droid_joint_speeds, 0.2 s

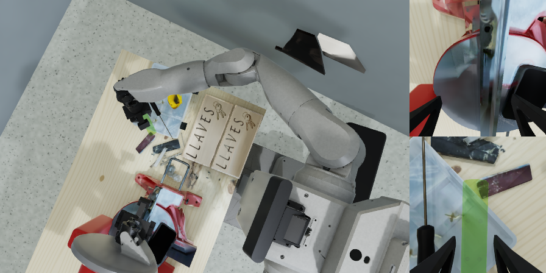R joints -53 -29 70 62 9 22 84, 614 -120 65, -32 25 -91, 65 76 -2, 47. L joints 34 61 -54 -115 -28 46 85, 460 261 176, 4 3 -100, -100 2 -4, 89. Camera 318 -71 1494, 2 -5 -100, -93 -38 0

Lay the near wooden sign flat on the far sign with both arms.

[0.02, 0.00, -0.01, 0.03, 0.01, -0.03, -0.01, 0.46, 0.00, 0.00, 0.00, 0.00, 0.00, 0.00, 0.00, 0.01]
